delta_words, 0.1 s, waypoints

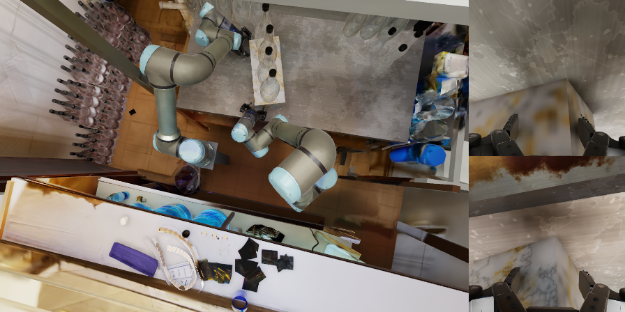R 8 1222 344, 26 74 62, -93 0 38, 70. L -24 1227 674, 72 60 -34, 43 0 90, 71. Camera 1282, -10 99 6, 100 10 0

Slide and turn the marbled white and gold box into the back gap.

R away 4 tipaway 0 open 1 L right 2 up 2 near 4 tipaway 0 close 1
